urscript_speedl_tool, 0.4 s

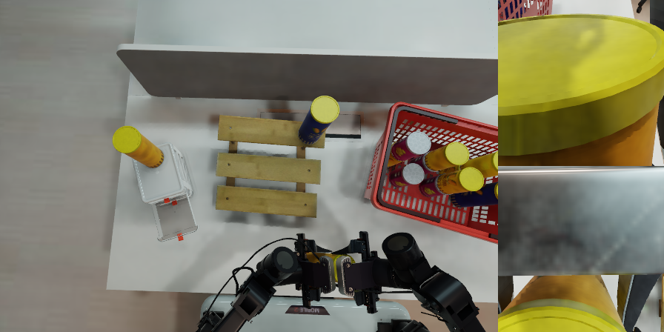R 210 764 -105, -66 75 -3, -3 2 100, 67. L 197 808 -106, 90 43 4, 5 -1 -100, 69. Camera 1079, -1 98 19, 100 1 0

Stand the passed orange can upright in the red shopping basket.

speedl(in_tool([-0.005, 0.001, 0.000, 0.00, -0.02, 0.01]), a=5) # right
rq_move(181) # right
speedl(in_tool([0.006, -0.001, -0.001, 0.00, 0.01, 0.03]), a=5) # left
rq_move(0) # left
